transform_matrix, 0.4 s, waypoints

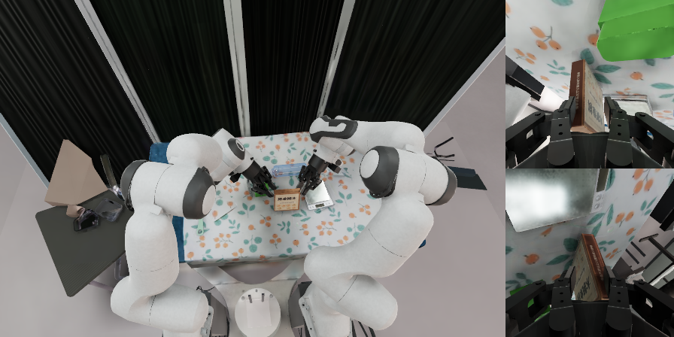R 415 -229 95, -54 54 -64, -83 -24 50, 35. L 422 -101 97, -45 -61 -65, 89 -39 -25, 35. Camera -101 -4 1174, 51 -2 -86, -9 -100 -2
right matrix: -0.119 -0.831 -0.544 0.415 -0.808 -0.237 0.539 -0.229 -0.577 0.504 -0.643 0.095; gripper: 0.035
left matrix: 0.099 0.888 -0.450 0.422 0.691 -0.386 -0.611 -0.101 -0.716 -0.251 -0.652 0.097; gripper: 0.035

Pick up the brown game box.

right matrix: -0.147 -0.814 -0.562 0.415 -0.794 -0.242 0.558 -0.222 -0.590 0.528 -0.611 0.096
left matrix: 0.084 0.883 -0.462 0.425 0.705 -0.380 -0.599 -0.102 -0.705 -0.275 -0.654 0.099
